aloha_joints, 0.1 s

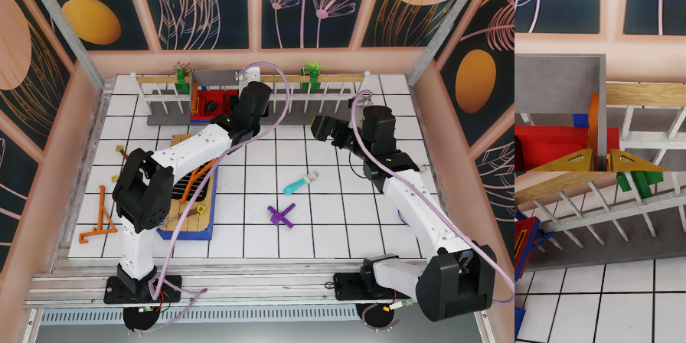R joints 11 67 51 -13 -11 23, 366 -203 231, 81 35 -48, 13 -89 -43, 93. L joints -41 114 91 -3 -37 -18, 495 15 221, 94 -1 -35, 0 -100 2, 4. Camera -164 1 945, 48 0 -88, -1 -100 0
[-0.708, 1.995, 1.592, -0.049, -0.645, -0.306, 0.04, 0.184, 1.170, 0.896, -0.223, -0.198, 0.408, 1.00]

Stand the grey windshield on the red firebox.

[-0.705, 2.002, 1.585, -0.041, -0.626, -0.306, 0.00, 0.184, 1.170, 0.896, -0.223, -0.198, 0.408, 1.00]
